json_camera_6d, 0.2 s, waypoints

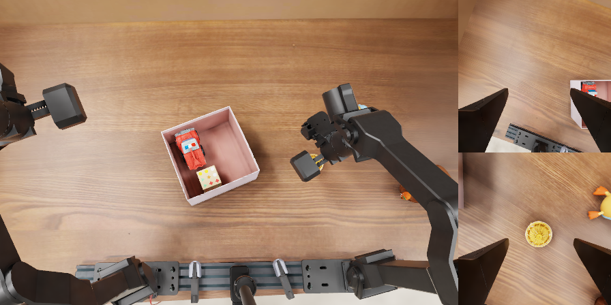R 225 9 741, -6 20 98, 85 -50 16, 86. L -327 -46 514, -15 -3 99, 93 -36 13, 85. Camera 787, 0 -31 -95
{"right": {"position": [0.225, 0.009, 0.741], "rotation": [-0.524, -0.841, 0.133, 0.849, -0.505, 0.157], "gripper": 0.086}, "left": {"position": [-0.327, -0.046, 0.514], "rotation": [-0.348, -0.934, -0.083, 0.925, -0.356, 0.132], "gripper": 0.085}}

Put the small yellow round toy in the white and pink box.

{"right": {"position": [0.224, 0.013, 0.744], "rotation": [-0.537, -0.829, 0.154, 0.841, -0.515, 0.165], "gripper": 0.086}, "left": {"position": [-0.327, -0.046, 0.514], "rotation": [-0.347, -0.934, -0.084, 0.925, -0.356, 0.132], "gripper": 0.085}}
